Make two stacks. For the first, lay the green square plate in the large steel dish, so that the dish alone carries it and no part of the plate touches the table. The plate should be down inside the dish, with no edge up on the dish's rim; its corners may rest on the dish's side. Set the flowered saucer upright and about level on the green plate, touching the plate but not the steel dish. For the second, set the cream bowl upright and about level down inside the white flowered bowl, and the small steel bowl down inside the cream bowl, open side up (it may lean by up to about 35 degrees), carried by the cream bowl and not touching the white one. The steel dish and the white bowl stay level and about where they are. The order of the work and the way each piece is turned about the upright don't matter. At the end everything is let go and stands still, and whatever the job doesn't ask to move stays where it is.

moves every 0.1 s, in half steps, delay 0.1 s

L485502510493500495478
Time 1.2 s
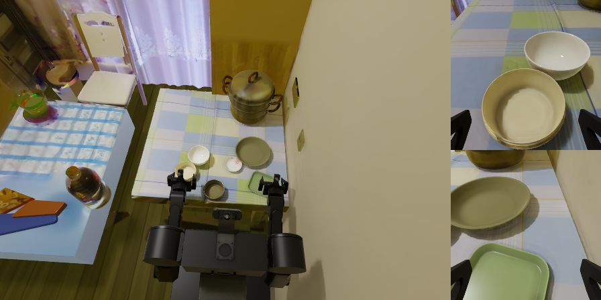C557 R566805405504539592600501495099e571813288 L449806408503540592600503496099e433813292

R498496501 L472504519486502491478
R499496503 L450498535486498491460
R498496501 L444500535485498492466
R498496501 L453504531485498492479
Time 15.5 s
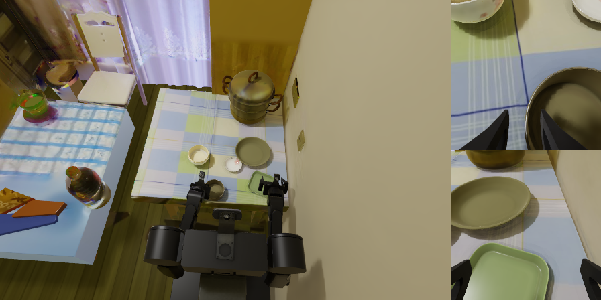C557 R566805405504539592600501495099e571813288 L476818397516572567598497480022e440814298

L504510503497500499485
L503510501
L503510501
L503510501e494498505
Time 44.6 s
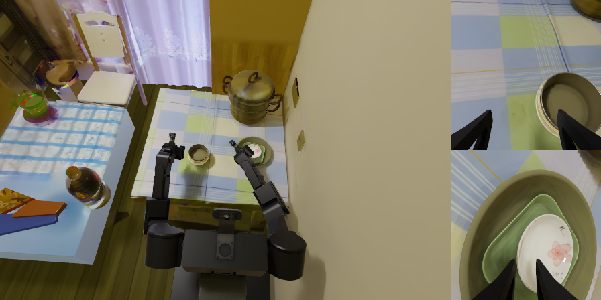C557 R531814449519574565570443544030e571786356 L441787439521560577598492480060e416797334

R490450480517502511530
R495462487514502511518
R505480493508502507509
R509492495
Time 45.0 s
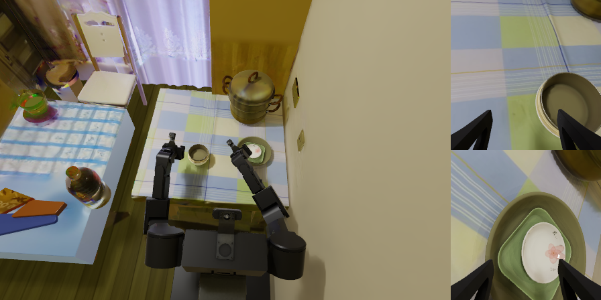C557 R527807447515569571573444539059e570789354 L441787439521560577598492480060e416797334

R511498499
R511498499
R511498499
R511498499
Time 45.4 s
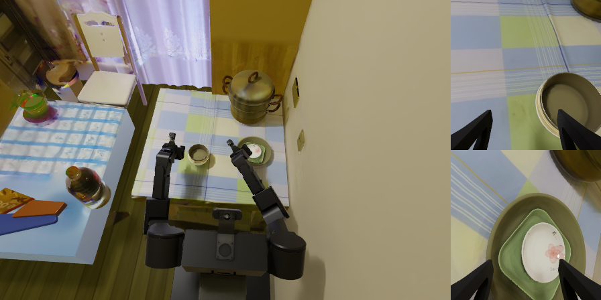C557 R527806446514569571574444539059e571789353 L441787439521560577598492480060e416797334

R509500500
R509500500
R504502500
hold
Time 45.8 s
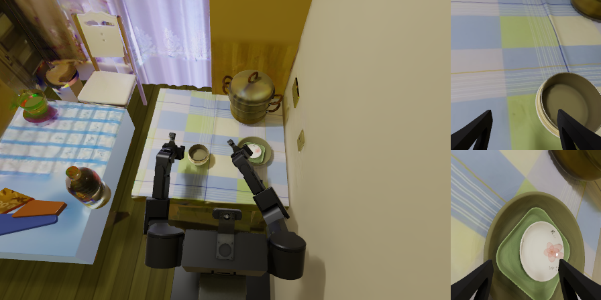C557 R528806446515568572574444538059e571790353 L441787439521560577598492480060e416797334

hold
hold
hold
hold
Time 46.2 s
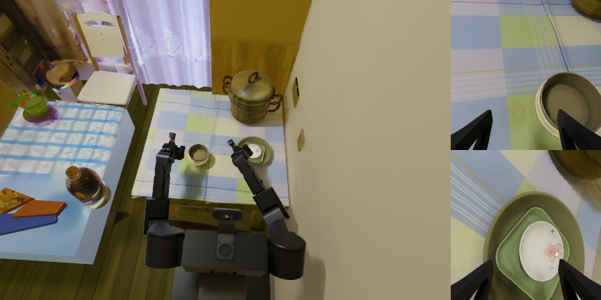C557 R528806446515568572574444538059e571790353 L441787439521560577598492480060e416797334

hold
hold
hold
hold
